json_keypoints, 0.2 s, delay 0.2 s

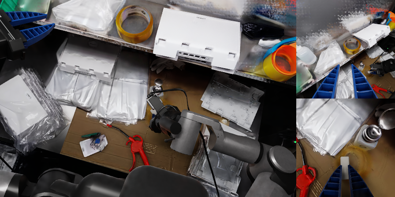R 341 36 96, 29 39 -88, 80 -60 0, 12. L 364 307 596, 71 -50 -50, -57 -82 0, 26. Camera 135 14 1062, 26 7 -96, 27 -96 0
{"right": {"points": [306.4, -10.2, 201.2, 327.8, 45.8, 96.0, 353.6, 26.3, 95.9]}, "left": {"points": [278.7, 366.8, 655.5, 351.1, 288.5, 596.0, 377.2, 326.1, 595.7]}}

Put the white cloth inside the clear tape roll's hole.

{"right": {"points": [303.4, 21.7, 295.1, 338.7, 76.1, 193.6, 353.7, 62.8, 193.7]}, "left": {"points": [278.8, 366.8, 655.8, 351.1, 288.5, 596.2, 377.1, 326.1, 595.9]}}
